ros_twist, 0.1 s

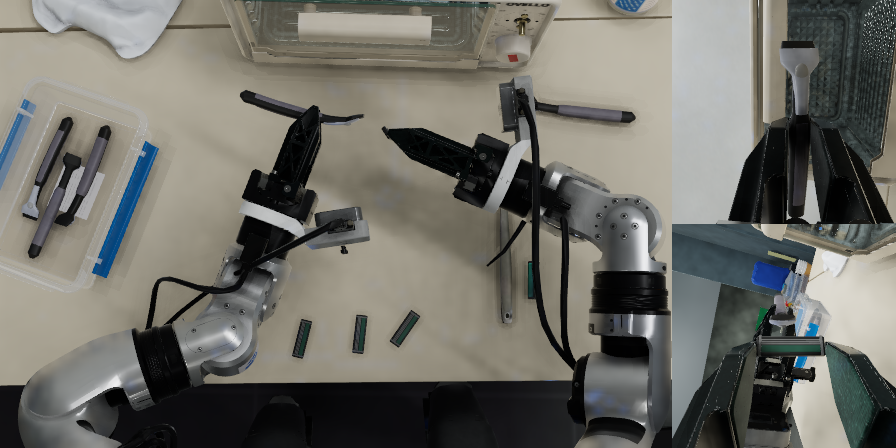R 351 -41 118, 42 91 1, 22 -9 -97, 38. L 370 39 120, 92 -38 7, 6 -2 -100, 11. Camera 150 -6 842, 17 4 -99, -2 -100 -4

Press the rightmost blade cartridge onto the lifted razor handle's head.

right_twist: {linear: {x: 0.001, y: -0.001, z: -0.006}, angular: {x: 0.00, y: 0.00, z: 0.00}}
right_gripper: {position: 0.000}
left_twist: {linear: {x: 0.000, y: 0.000, z: 0.000}, angular: {x: 0.00, y: 0.00, z: 0.00}}
left_gripper: {position: 0.000}
